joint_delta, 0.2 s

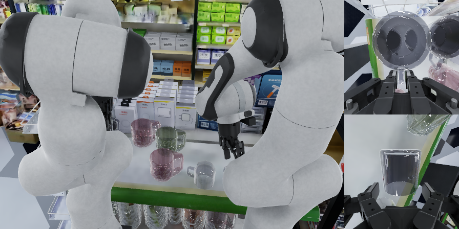R joints 13 -3 2 -156 -9 133 41, 312 -170 97, -28 -19 -94, -85 -41 34, 73. L joints 32 -34 -25 -162 -18 129 -110, 332 283 216, 0 0 -100, 100 -4 0, 13. Camera -472 -45 838, 81 10 -58, 12 -99 0

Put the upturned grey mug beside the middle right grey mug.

R497526498490491535506511 L503529485491498539494487
